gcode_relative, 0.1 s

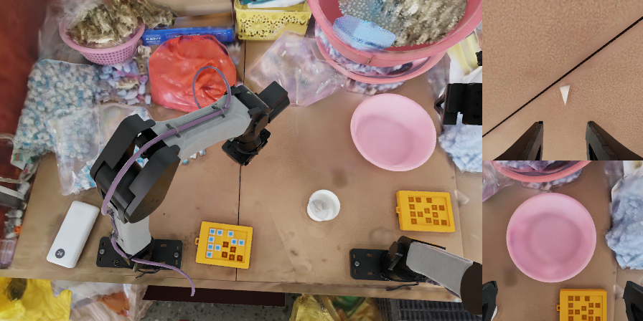R 276 -342 300, 46 0 -89, 1 -100 0, 90. L 252 57 59, -1 -1 -100, 78 -63 0, 28. Camera -30 53 842, 32 2 -95, 5 -100 0

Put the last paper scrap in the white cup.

T2 G91 G1 X0.0 Y0.0 Z0.0 A0.0 B0.0 C0.0 S28.4
